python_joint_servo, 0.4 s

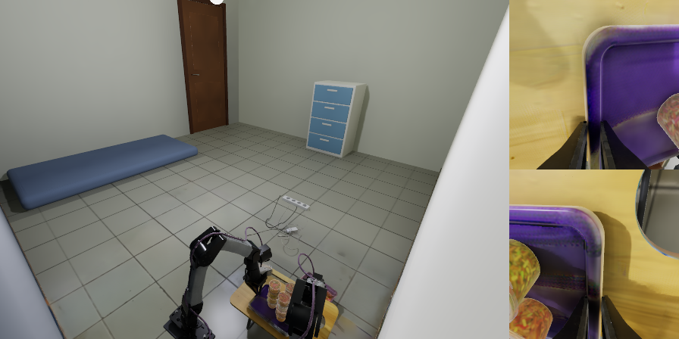R joints 10 103 58 -46 -16 14, 278 -132 34, -6 27 -96, -7 -96 -27, 10. L joints -20 106 64 -47 16 -17, 285 79 40, -7 -27 -96, -4 -96 27, 10. Camera -334 -338 1061, 73 52 -44, 58 -82 0
right.servo_j([0.182, 1.790, 1.008, -0.799, -0.279, 0.239])
right.gripper.move(0.010)
left.servo_j([-0.342, 1.844, 1.113, -0.815, 0.282, -0.301])
left.gripper.move(0.010)

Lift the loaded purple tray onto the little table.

right.servo_j([0.121, 1.813, 1.037, -0.756, -0.320, 0.158])
right.gripper.move(0.000)
left.servo_j([-0.364, 1.884, 1.146, -0.746, 0.261, -0.349])
left.gripper.move(0.000)
